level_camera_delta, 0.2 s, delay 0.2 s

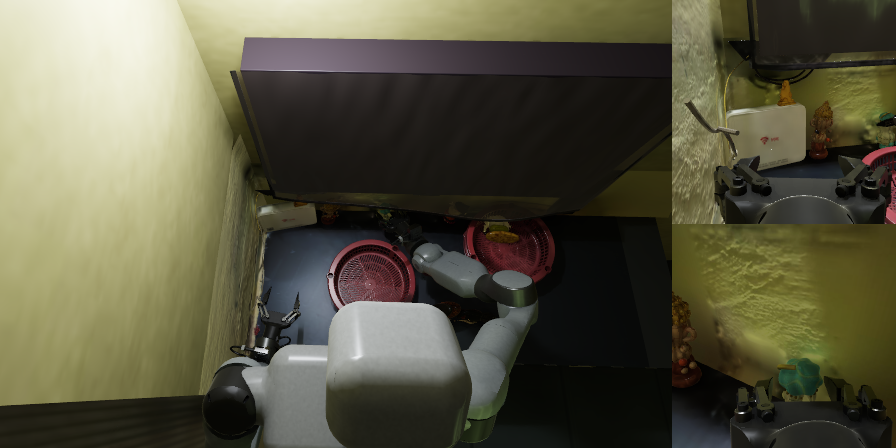R 163 1454 618, -41 50 77, 88 -1 47, 60. L -178 1335 286, 19 26 95, 98 1 -19, 89. Camera 1540, -1 93 36, 100 1 0

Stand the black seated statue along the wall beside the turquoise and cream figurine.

R501500498500500500503
